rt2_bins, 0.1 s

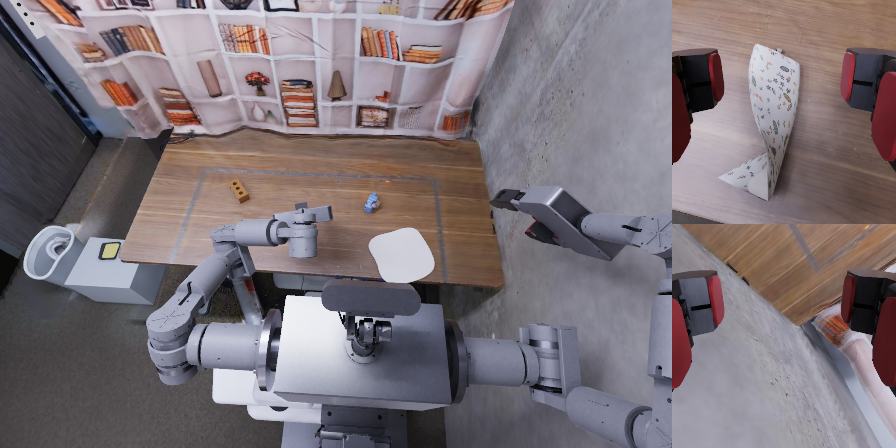R 385 -415 431, 59 -1 -81, 50 79 35, 106. L 536 204 118, 52 12 -84, 19 -98 -2, 106. Camera -141 48 1224, 51 2 -86, 6 -100 1

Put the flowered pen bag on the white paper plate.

0 128 128 128 128 128 128 0 128 129 123 128 128 129 0
